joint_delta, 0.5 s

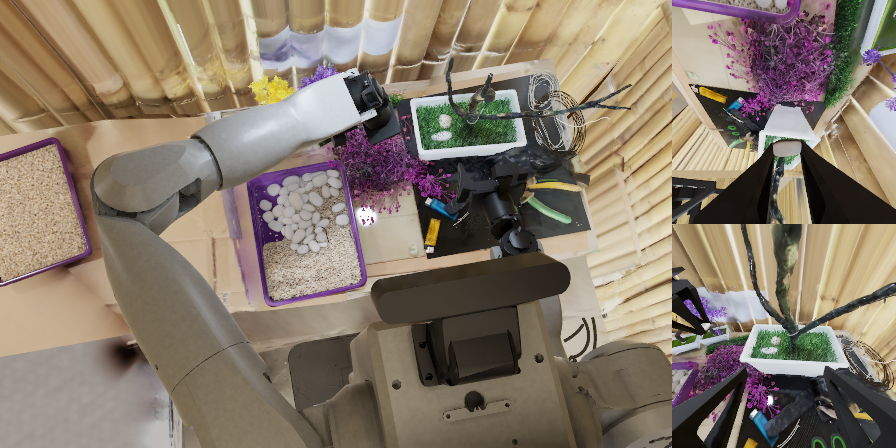R joints 32 -3 -3 127 -5 -25 0, 443 -246 210, 94 0 -34, -1 -100 -1, 89. L joints 79 27 -105 -88 -121 -46 -23, 561 -73 190, 2 -34 -94, 99 15 -3, 29. Camera 103 138 1365, 23 -6 -97, -17 -98 2

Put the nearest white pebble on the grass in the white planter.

R500500500500500500500499 L509406468608425585402471
